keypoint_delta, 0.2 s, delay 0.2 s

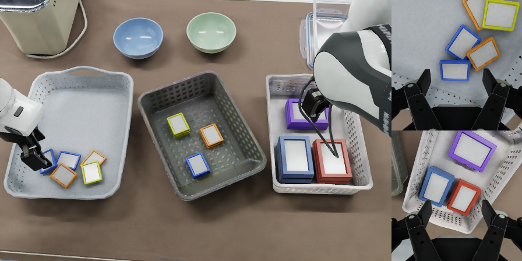R 269 688 423, 1 100 0, 91 0 40, 77. L -353 801 386, 12 99 -2, 39 -6 -92, 75. Camera 858, -1 88 48, 100 1 0

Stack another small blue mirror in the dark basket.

R500500500500500500500500500 L496512503506498493507501503
